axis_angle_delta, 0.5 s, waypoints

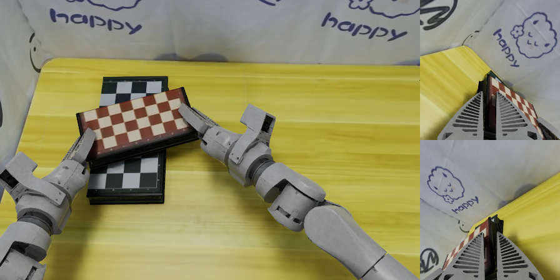R 558 46 94, 73 61 -31, 21 -63 -75, 25. L 479 262 98, 92 -7 -39, 23 -70 68, 25. Camera 35 -16 861, 51 2 -86, 3 -100 0

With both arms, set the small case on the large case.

right position: 0.1 2.2 -1.4; rotation: 0.50 0.01 0.86 1.3; gripper: 2.3
left position: 0.4 0.6 -1.4; rotation: -0.93 0.13 0.33 0.6; gripper: 2.3
